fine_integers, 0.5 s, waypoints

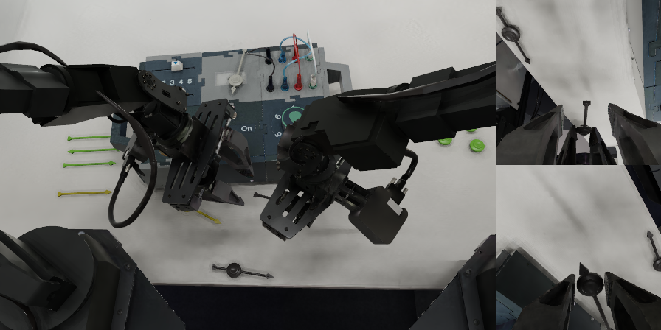R 120 -15 111, 2 4 -100, -81 58 1, 23. L 144 71 124, -14 -47 -87, 96 -27 0, 39. Camera -105 6 706, 44 9 -90, 3 -100 -8
12025,-1509,11127,-14232,27642,409,2298,14399,7123,12420,22166,16728,-5797,3933

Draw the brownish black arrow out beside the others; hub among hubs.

12024,-1230,11284,-14280,27583,445,1970,14264,6751,12152,22138,16750,-5702,3462
